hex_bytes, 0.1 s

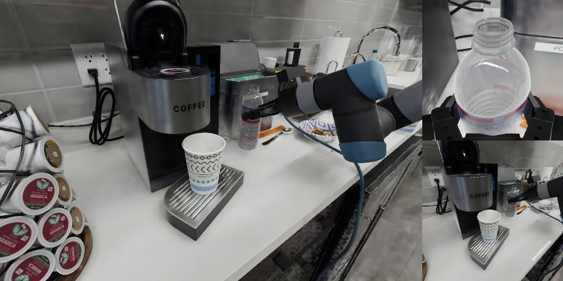R 127 217 572, -61 47 63, 72 0 70, 58. Camera 357, 0 48 88, 100 -1 0

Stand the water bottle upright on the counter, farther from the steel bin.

7CC7C579F8248037ECC9C
